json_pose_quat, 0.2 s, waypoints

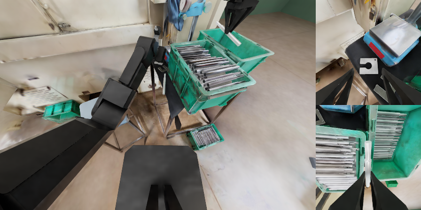R 644 -242 206, -7 -8 -99, 38 -92 4, 12. L 727 34 43, 67 -25 -69, -34 -94 1, 63. Base. Camera 219 29 352, 50 0 -86, 1 -100 1
{"right": {"position": [0.644, -0.242, 0.206], "rotation": [0.031, 0.980, 0.192, -0.042], "gripper": 0.012}, "left": {"position": [0.727, 0.034, 0.043], "rotation": [0.071, 0.907, -0.158, 0.384], "gripper": 0.063}, "base": [0.000, 0.000, 0.000]}

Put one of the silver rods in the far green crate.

{"right": {"position": [0.655, -0.265, 0.202], "rotation": [0.026, 0.979, 0.199, -0.039], "gripper": 0.000}, "left": {"rotation": [0.071, 0.907, -0.158, 0.385]}}
